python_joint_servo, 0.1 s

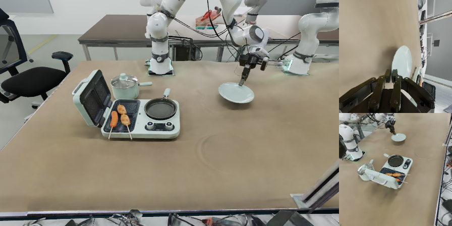R joints 75 37 2 -103 -52 107 51, 317 492 69, 64 -44 -63, 53 -34 78, 3. Camera 1247 35 619, -77 2 -64, 2 100 0
arm.servo_j([1.301, 0.654, 0.031, -1.801, -0.899, 1.870, 0.899])
arm.gripper.move(0.003)

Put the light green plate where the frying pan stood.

arm.servo_j([1.314, 0.736, 0.023, -1.725, -0.894, 1.858, 0.934])
arm.gripper.move(0.000)
